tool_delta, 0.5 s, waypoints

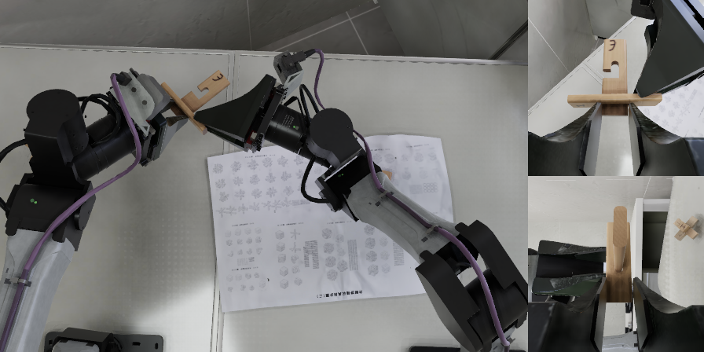R -84 815 224, -91 -3 42, -3 100 -1, 27. L -128 798 228, 71 37 60, 64 -1 -77, 27. Camera 1028, 0 99 17, 100 0 0

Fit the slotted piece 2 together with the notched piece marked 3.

R513499496500503499473 L500498499501500500473
